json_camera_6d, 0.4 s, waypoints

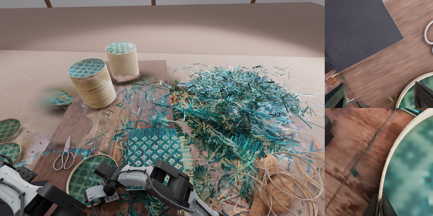R -288 438 725, -55 78 30, -55 -60 58, 4. L -559 313 614, -37 53 76, 39 -66 64, 71. Camera 847, -1 -70 -71
{"right": {"position": [-0.288, 0.438, 0.725], "rotation": [-0.636, -0.155, -0.756, -0.546, -0.602, 0.583], "gripper": 0.004}, "left": {"position": [-0.559, 0.313, 0.614], "rotation": [-0.842, -0.539, -0.040, 0.390, -0.658, 0.644], "gripper": 0.071}}

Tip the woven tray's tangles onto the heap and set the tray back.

{"right": {"position": [-0.280, 0.450, 0.726], "rotation": [-0.647, -0.161, -0.745, -0.553, -0.574, 0.604], "gripper": 0.000}, "left": {"position": [-0.559, 0.313, 0.614], "rotation": [-0.842, -0.538, -0.040, 0.390, -0.658, 0.644], "gripper": 0.070}}
